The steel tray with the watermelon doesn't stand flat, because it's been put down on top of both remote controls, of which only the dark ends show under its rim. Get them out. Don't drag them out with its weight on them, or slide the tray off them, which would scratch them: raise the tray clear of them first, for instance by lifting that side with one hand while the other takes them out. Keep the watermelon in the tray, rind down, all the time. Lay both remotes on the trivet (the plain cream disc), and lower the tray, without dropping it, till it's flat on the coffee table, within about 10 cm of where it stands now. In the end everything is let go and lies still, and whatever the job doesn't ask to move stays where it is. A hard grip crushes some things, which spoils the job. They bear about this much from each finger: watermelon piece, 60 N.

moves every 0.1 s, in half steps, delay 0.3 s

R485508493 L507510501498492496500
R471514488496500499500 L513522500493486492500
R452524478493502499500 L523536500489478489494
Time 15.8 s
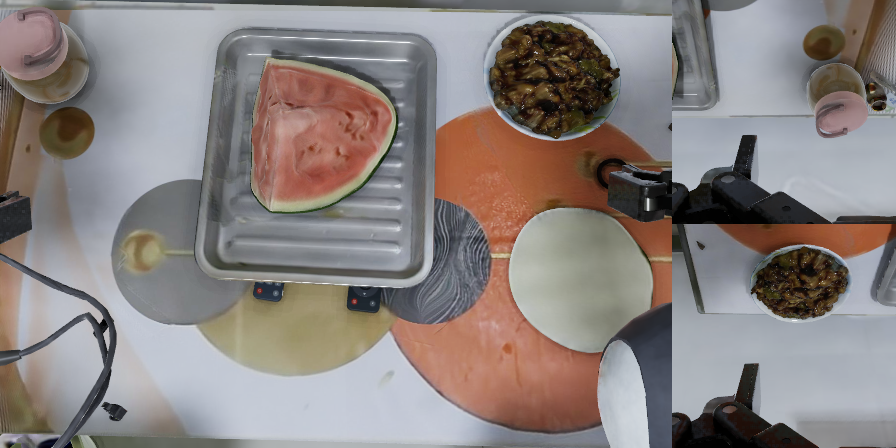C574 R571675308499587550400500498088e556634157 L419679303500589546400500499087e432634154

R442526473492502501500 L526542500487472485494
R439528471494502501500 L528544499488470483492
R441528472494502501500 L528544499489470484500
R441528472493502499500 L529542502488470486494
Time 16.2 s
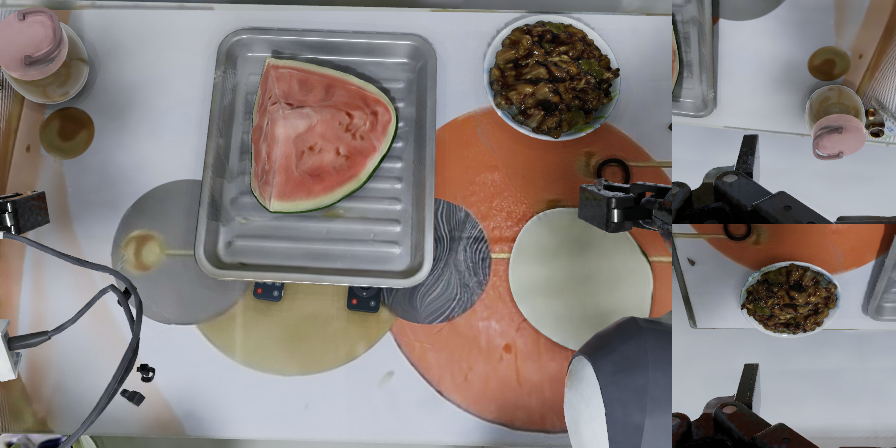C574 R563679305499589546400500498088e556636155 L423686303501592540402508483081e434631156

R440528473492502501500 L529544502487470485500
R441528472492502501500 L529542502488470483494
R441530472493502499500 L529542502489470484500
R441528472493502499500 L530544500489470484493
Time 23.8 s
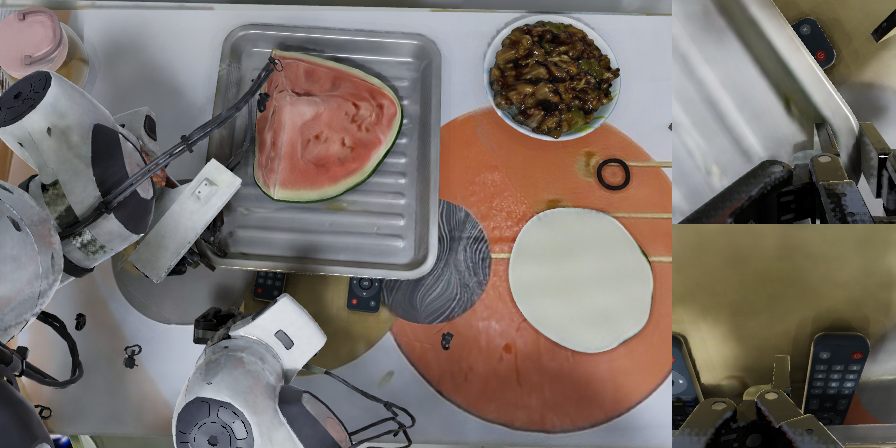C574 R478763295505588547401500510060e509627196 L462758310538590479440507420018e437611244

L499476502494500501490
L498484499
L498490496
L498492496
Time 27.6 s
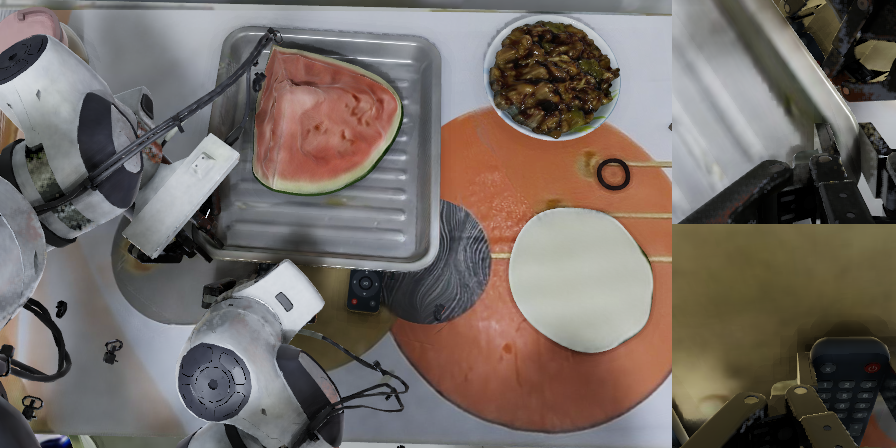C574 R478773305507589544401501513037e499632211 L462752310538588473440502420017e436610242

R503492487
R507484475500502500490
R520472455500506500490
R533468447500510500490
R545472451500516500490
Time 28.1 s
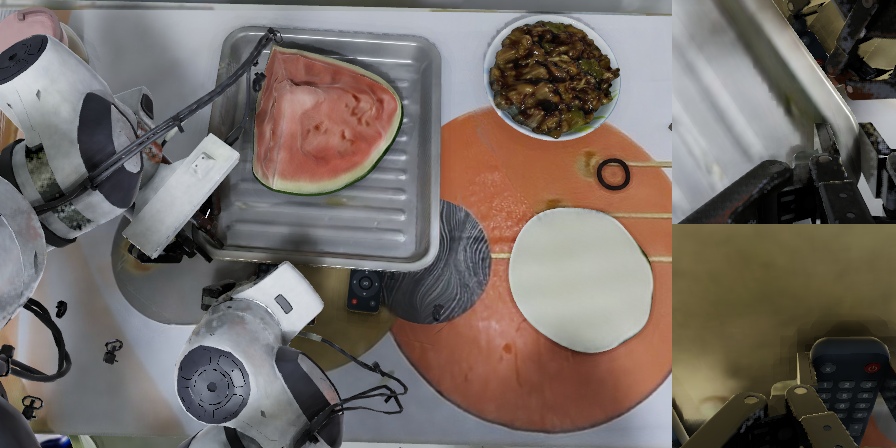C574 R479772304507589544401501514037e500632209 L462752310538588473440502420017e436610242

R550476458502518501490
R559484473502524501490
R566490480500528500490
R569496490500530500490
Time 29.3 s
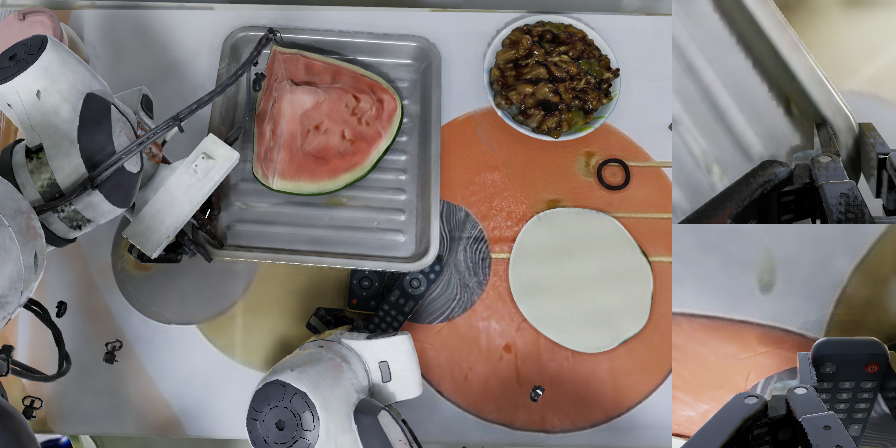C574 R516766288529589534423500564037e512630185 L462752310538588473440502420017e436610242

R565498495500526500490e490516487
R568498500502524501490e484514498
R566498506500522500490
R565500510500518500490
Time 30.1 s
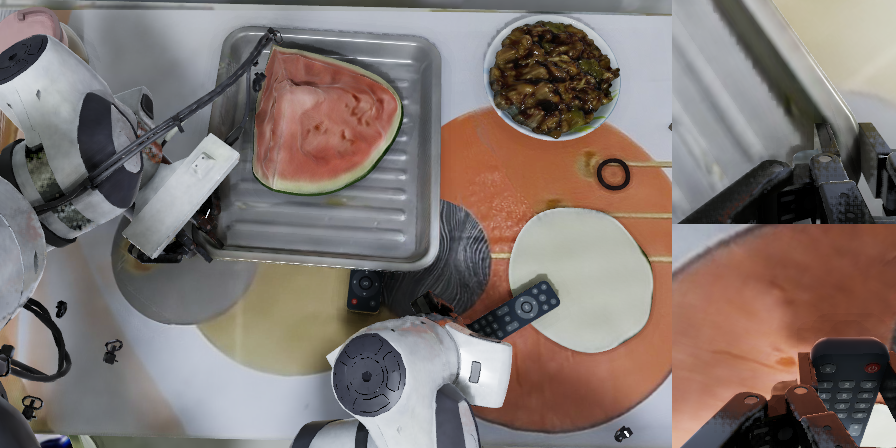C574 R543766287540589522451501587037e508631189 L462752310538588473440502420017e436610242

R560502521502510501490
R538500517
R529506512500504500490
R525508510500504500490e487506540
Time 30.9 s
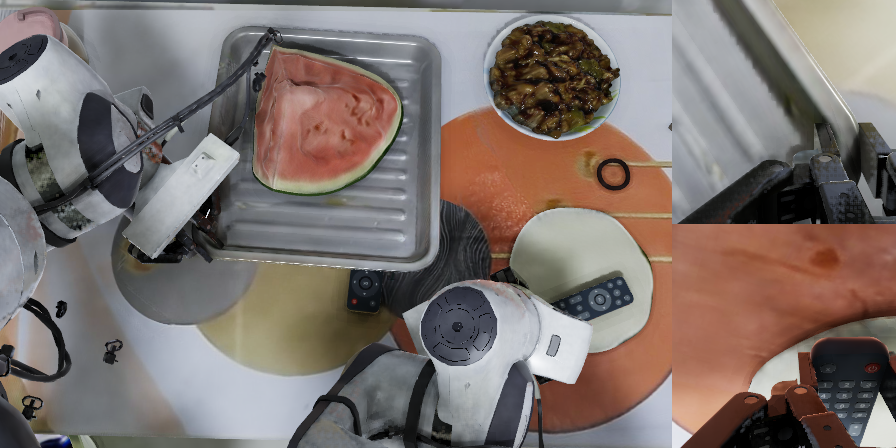C574 R564767292542589516463501593037e502630211 L462752310538588473440502420017e436610242

R509508505502502501490
R508508506e490510523
R508510503e490512520
R509512505
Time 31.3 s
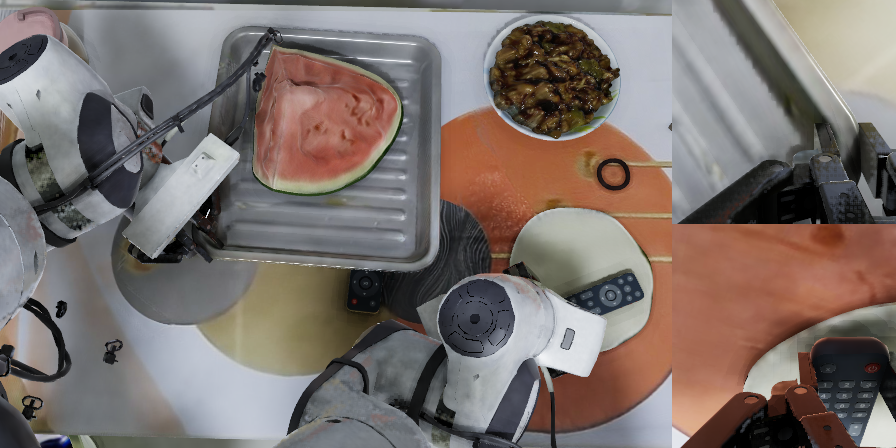C574 R568769294542590516464501593037e501630221 L462752310538588473440502420017e436610242

R509508507
R505502506
hold
hold
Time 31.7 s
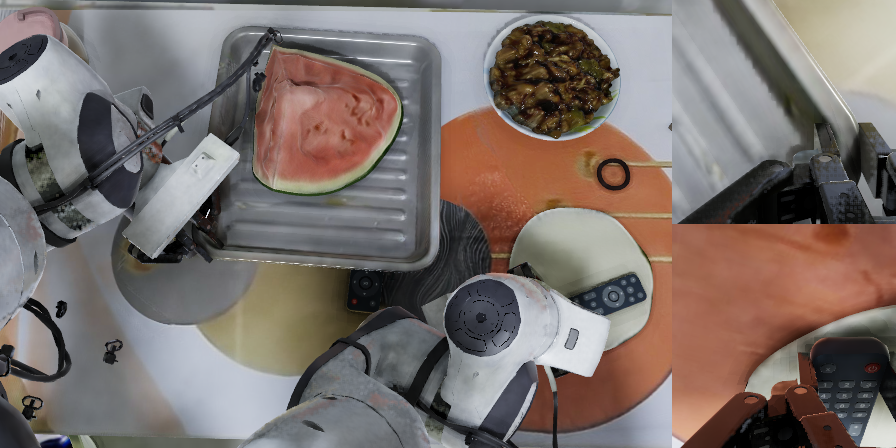C574 R569771294542590516464501593037e500632225 L462752310538588473440502420017e436610242

hold
hold
hold
hold
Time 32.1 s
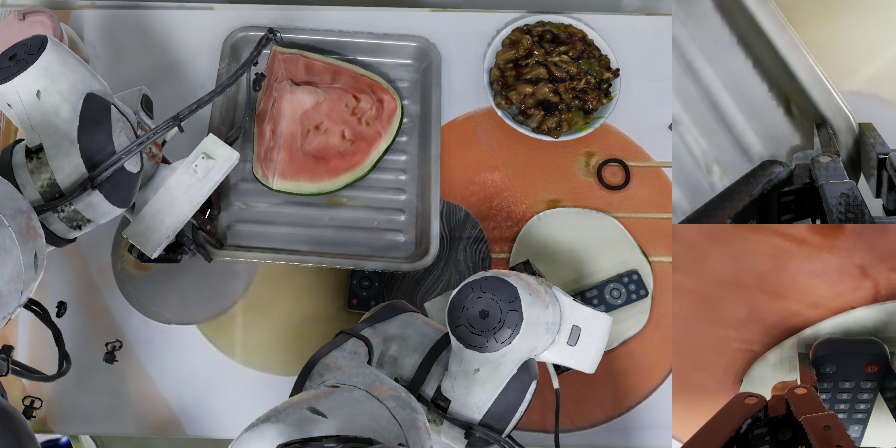C574 R569771295542590516464500593037e500632226 L462752310538588473440502420017e436610242

hold
hold
R500500500500500500514
R500500500500500500513
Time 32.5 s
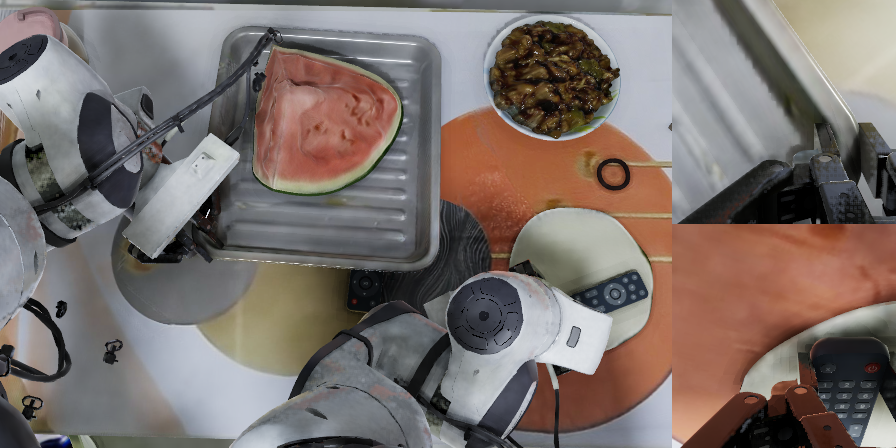C574 R569771295541590516464500593037e500632226 L462752310538588473440502420017e436610242

R500500500500500500513
R500500500500500500508
hold
hold
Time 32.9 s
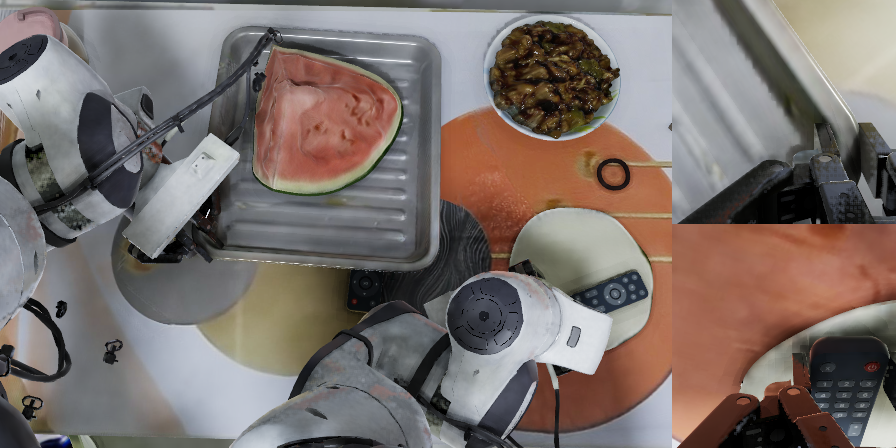C574 R569771295542590516464500593051e500632226 L462752310538588473440502420017e436610242

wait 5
R494486498
R486470495
R468460486498496499500
R455460480500494497500
R442474483501492498500e504530361
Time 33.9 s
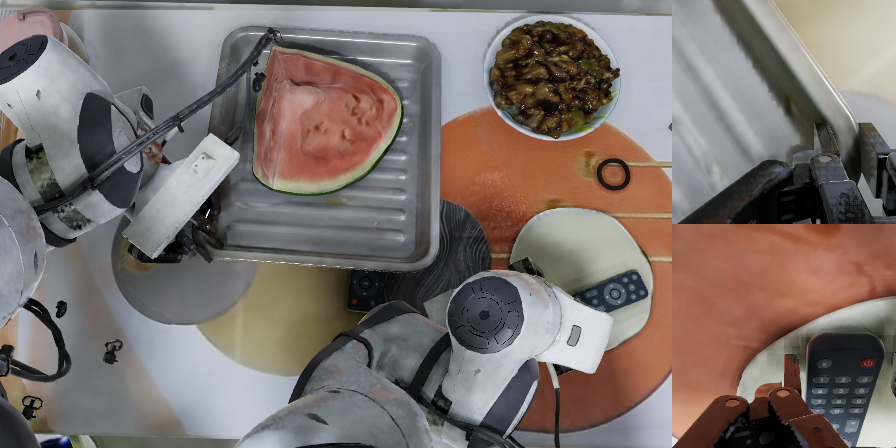C574 R568769295541590516464500593051e500632219 L462752310538588473440502420017e436610242

R438488482501490498500e510530389
R438498485500488500500
R438496485500488500500
R438496485500488500500e526520427
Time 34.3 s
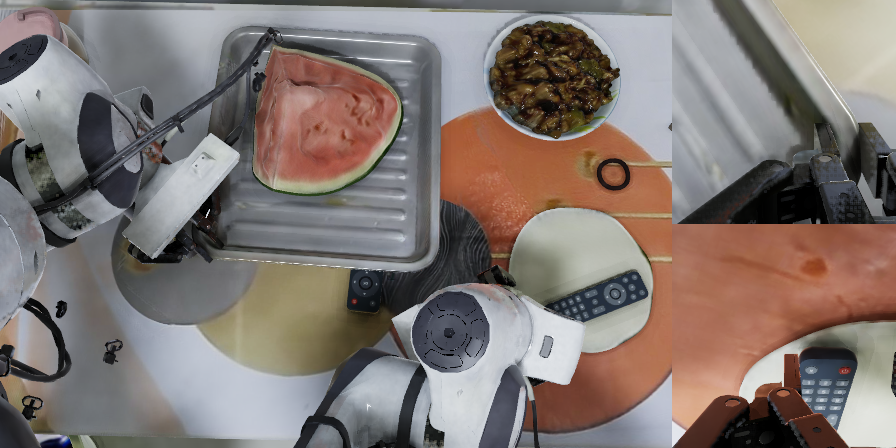C574 R556764291540590519457500590051e503633195 L462752310538588473440502420017e436610242

R437494487501484498500e525526426
R432496493501478498500
R432498496500474500500
R439498503500470500500
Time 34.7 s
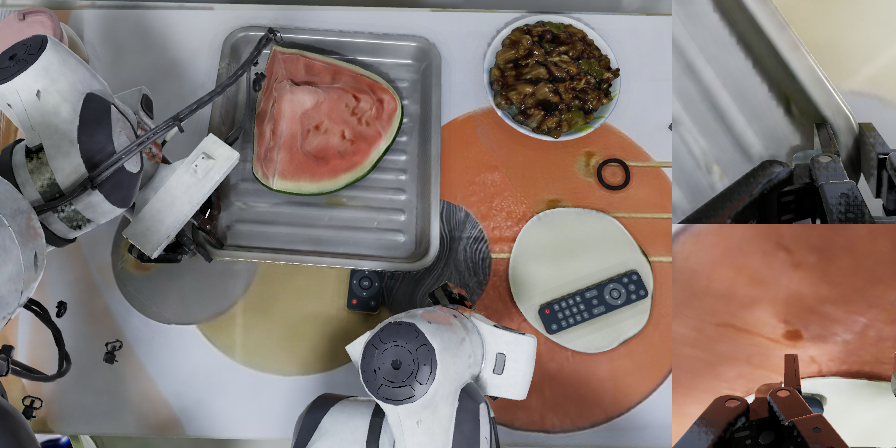C574 R544763288538590522449500586051e507636183 L462752310538588473440502420017e436610242

R444498510500464500500
R453500514500464500505
R459500517499464502505e498488516
R462500519500464500506e492488524
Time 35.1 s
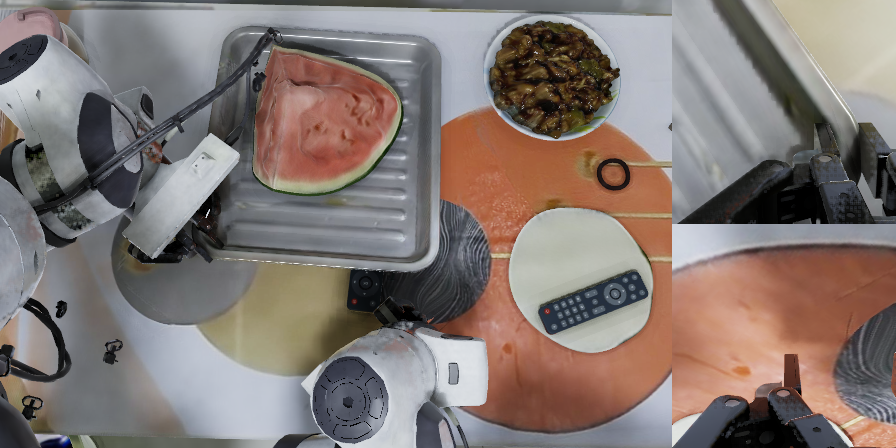C574 R529763287531590532428501570051e512637176 L462752310538588473440502420017e436610242

R461500518502464501500
R461502518502464501500
R465500519499466502500
R478500516499480502500e491484541
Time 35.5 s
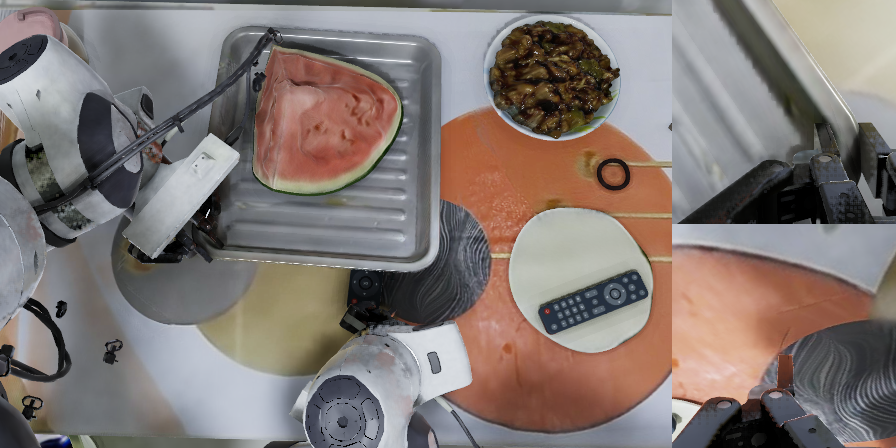C574 R520763290522589539412501548058e513632181 L462752310538588473440502420017e436610242

R480502510500484500500e492494527
R479502507501480498500
R480500510502482501500
R485498513499486502500e499482550
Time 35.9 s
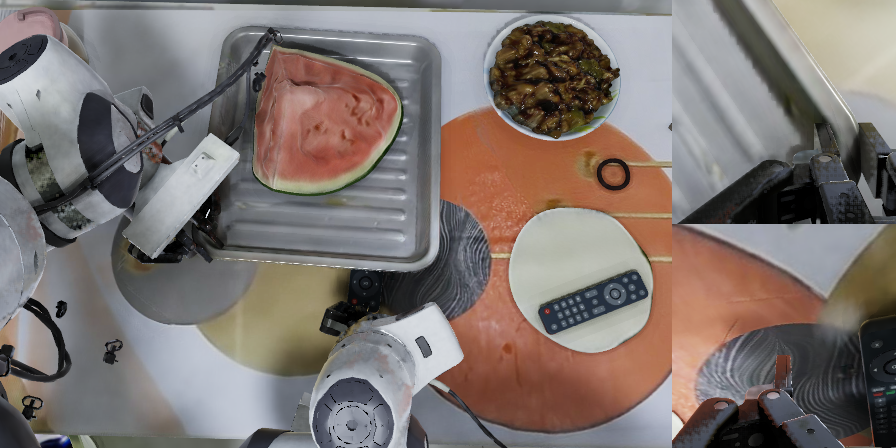C574 R515763292514590541405501530058e513625193 L462752310538588473440502420017e436610242

R489498511500492500500e494498518
R488502503501492498505
R489502501501488498505
R484498511502486501500
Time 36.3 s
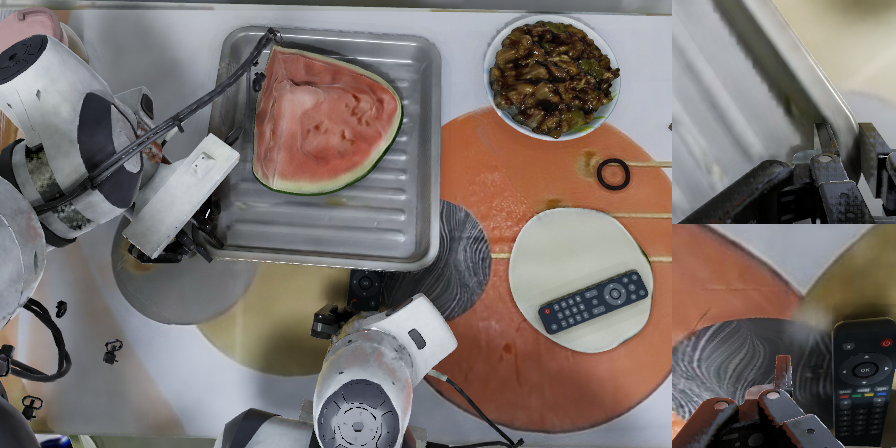C574 R511763294509590543402500520058e513623200 L462752310538588473440502420017e436610242

R487498513500492503500
R494500505
hold
hold
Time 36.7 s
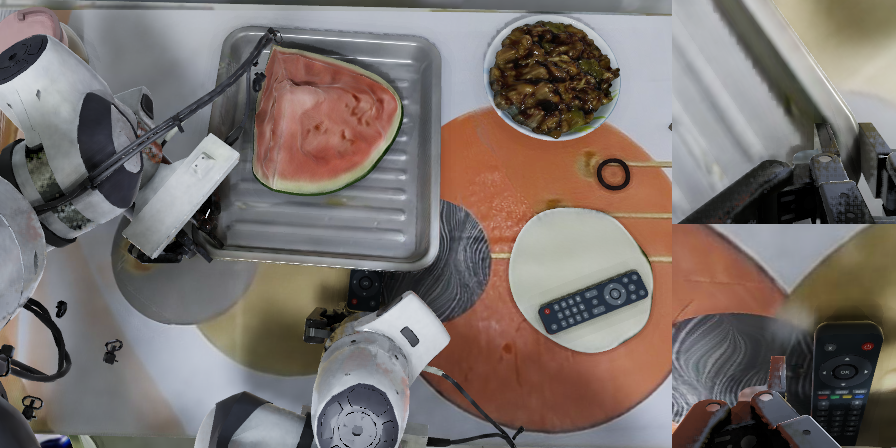C574 R509763294506590544401500513063e512624200 L462752310538588473440502420017e436610242

hold
hold
hold
hold
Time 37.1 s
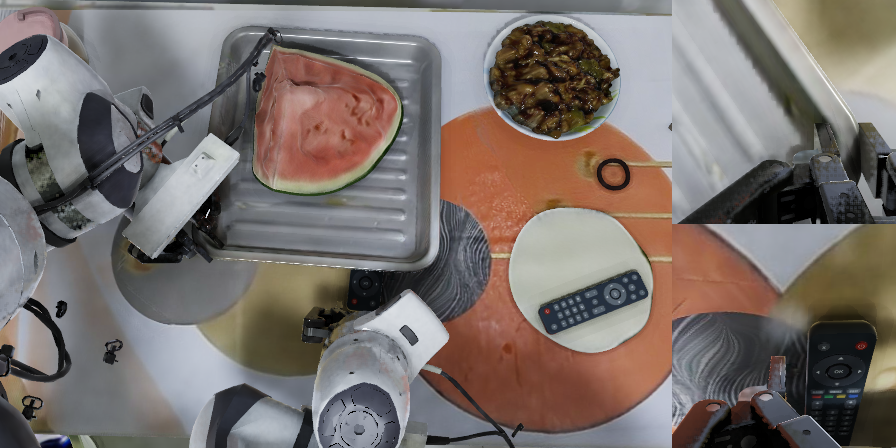C574 R509763294505590544401500512063e511624199 L462752310538588473440502420017e436610242

hold
hold
R499506504
R499510507
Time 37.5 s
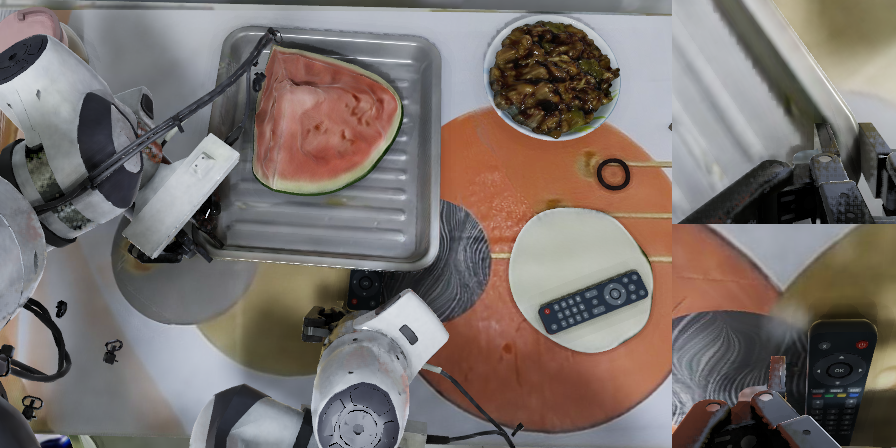C574 R509763295505590544401500512063e510626198 L462752310538588473440502420017e436610242

R499518514
R498522516
R498526519
R498524516
R497516510
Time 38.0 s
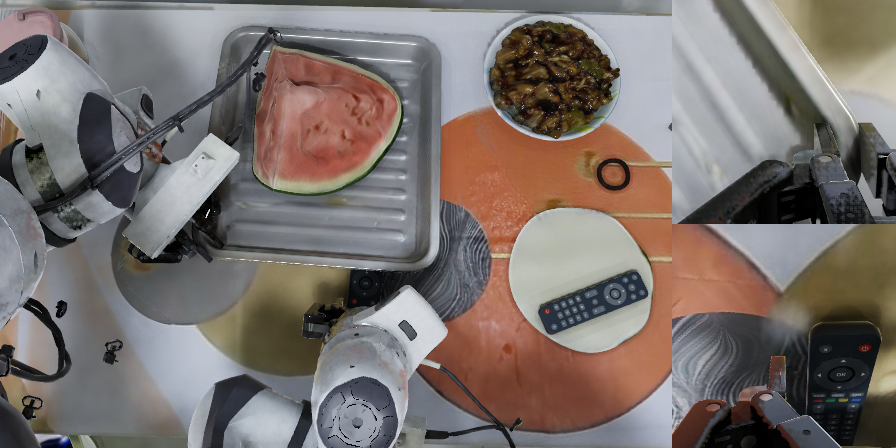C574 R509766297506590544401500512063e505631195 L462752310538588473440502420017e436610242

R497512508
R498512509
R500514510
R500514510
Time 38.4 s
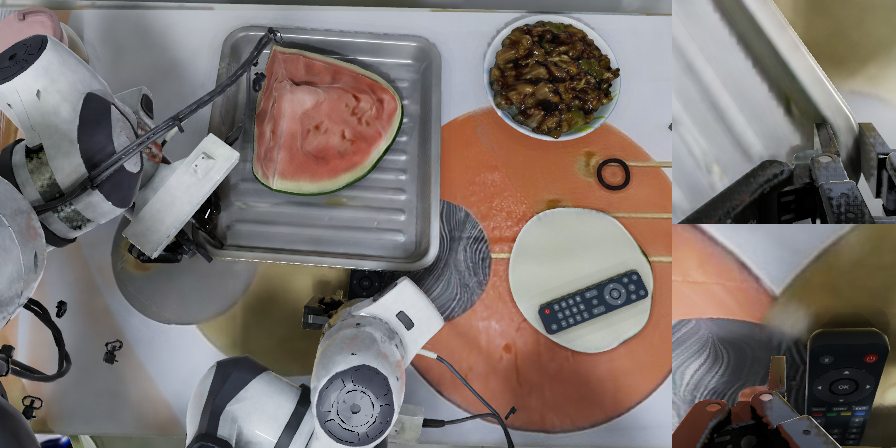C574 R509769299506590544401500512063e500637193 L462752310538588473440502420017e436610242

R497510508
R498510506
R499506504500500500460
R499504502500500500460
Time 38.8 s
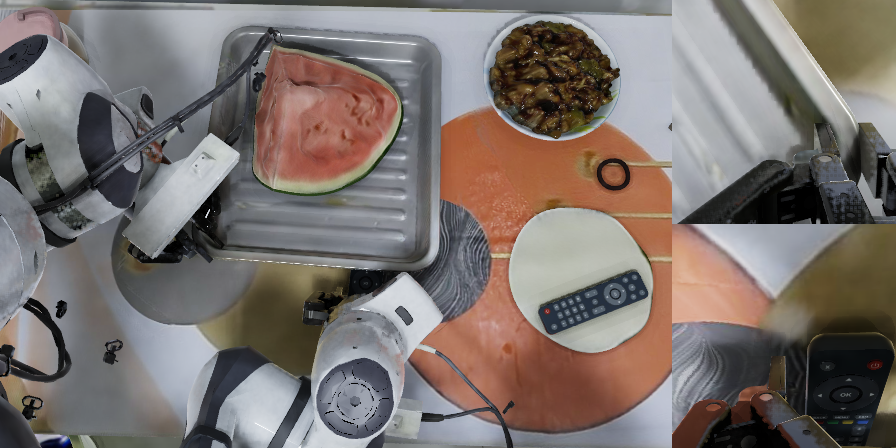C574 R509772301506590544401500512063e497641193 L462752310538588473440502420017e436610242

R497500500500500500460
R498500499500500500460
R500500500500500500460
R500500500500500500460
